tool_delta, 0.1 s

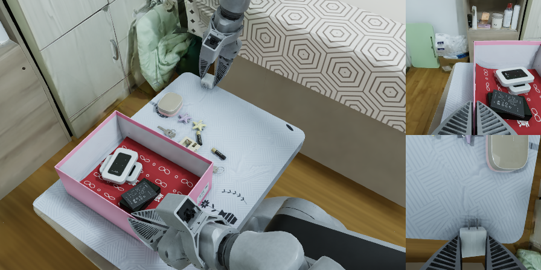R 25 762 832, -19 98 10, -86 -21 47, 35. L -128 686 338, -72 52 46, 54 0 84, 4. Camera 787, 0 78 63, 100 0 0

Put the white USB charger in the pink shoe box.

R500501493500500500465 L500500500500500500496
